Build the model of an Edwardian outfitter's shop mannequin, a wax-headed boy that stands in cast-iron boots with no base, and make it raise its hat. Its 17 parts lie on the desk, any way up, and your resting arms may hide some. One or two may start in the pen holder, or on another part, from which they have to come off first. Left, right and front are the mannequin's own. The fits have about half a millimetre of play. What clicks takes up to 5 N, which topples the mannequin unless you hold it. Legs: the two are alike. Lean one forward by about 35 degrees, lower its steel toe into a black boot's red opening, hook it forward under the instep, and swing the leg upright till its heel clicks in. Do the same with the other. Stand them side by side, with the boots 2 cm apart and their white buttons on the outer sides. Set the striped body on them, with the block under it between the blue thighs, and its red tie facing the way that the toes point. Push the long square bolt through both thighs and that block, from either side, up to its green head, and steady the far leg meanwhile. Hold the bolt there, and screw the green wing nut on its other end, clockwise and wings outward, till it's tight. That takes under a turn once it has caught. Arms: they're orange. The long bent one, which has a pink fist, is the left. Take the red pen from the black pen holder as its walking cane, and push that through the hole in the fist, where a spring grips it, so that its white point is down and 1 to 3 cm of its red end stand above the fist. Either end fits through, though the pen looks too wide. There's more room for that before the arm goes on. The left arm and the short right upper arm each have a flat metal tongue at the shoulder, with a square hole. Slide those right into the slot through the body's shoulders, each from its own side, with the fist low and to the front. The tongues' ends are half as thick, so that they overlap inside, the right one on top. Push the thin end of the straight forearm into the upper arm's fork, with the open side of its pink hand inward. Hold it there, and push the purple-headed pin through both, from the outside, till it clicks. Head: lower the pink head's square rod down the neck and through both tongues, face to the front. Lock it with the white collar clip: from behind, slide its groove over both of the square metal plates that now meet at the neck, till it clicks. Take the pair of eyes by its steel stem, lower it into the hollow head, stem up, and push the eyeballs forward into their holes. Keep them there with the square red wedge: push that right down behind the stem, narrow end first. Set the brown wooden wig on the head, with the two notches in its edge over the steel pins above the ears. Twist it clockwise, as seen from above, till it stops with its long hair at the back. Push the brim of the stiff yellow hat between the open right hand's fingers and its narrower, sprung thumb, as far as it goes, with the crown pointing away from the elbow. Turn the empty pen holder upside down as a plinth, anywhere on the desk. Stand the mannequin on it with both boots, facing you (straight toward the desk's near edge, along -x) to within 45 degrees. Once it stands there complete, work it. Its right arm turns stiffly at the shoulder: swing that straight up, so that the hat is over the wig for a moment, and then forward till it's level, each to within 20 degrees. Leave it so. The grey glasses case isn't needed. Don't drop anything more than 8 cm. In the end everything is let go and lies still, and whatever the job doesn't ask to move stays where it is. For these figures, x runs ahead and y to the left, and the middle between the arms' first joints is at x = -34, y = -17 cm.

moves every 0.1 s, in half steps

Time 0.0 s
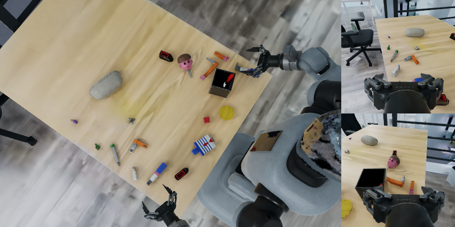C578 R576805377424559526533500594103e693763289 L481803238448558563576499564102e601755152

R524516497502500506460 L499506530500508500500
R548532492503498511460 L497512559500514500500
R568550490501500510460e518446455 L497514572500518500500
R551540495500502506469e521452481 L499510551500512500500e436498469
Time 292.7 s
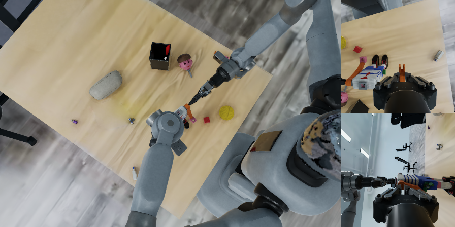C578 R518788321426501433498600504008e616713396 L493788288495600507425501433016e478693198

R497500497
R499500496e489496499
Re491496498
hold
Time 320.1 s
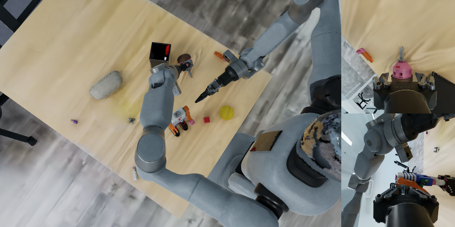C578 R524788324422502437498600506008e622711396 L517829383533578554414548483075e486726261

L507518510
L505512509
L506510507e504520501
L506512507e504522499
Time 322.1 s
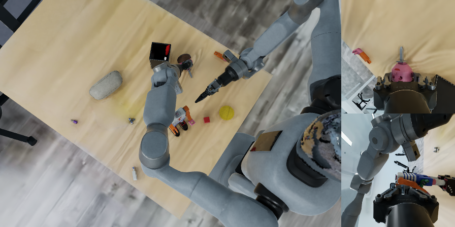C578 R524788324422502437498600506008e622711396 L519833386532578554414548483059e488731263

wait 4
L500484500
L500466500
L499434490504498507490
L496412480507498517490
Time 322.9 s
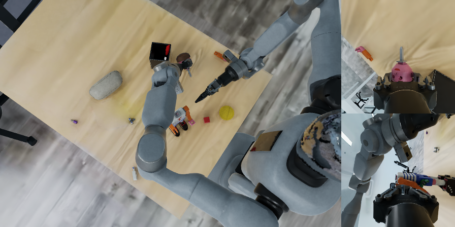C578 R524788324422502437498600506008e622711396 L517825384528579555412544482059e485726259

L503400461511500524490
L510398449516502526490e460454424
L511402438518504526490e464464415
L513402440518504524490
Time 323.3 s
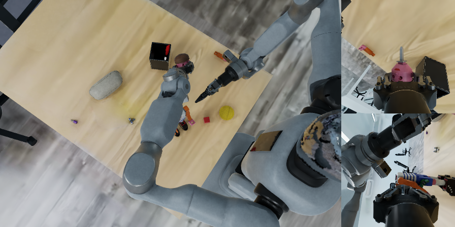C578 R524788324422502437498600506008e622711396 L514806373512576563405528485059e478717245

L512398442520502523490
L510398443523502522490
L508404437525504520490e484486405
L506406436527504519490e488496399
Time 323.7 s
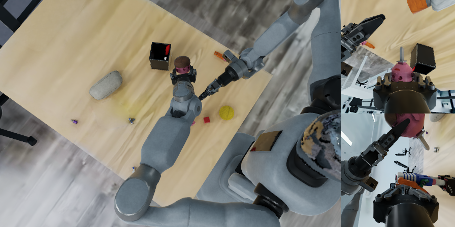C578 R524788324422502437498600506008e622711396 L513786362500566575402513488059e474710227

L505410432530502516490
L505412427531502514490
L502422418531500512490
L501428412533500511490
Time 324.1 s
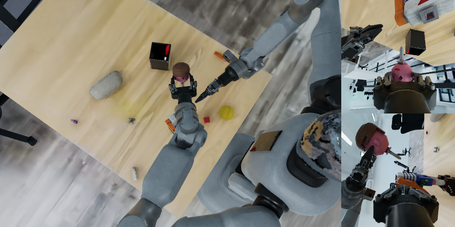C578 R524788324422502437498600506008e622711396 L510769347493546588401505490059e475711203

L502448418530500510490e529530374
L503466428526500505490e535536387
L504476436521500502490
L496478437524498503490
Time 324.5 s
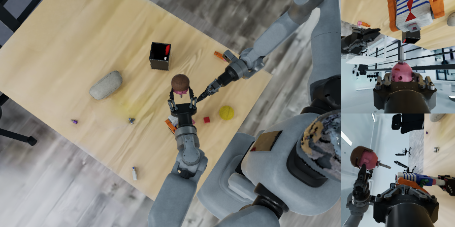C578 R524788324422502437498600506008e622711396 L509761333491528596400501490059e482716180

L496482432526498505490
L496492437521498502490
L496492445519498501490
L494490454518498503490
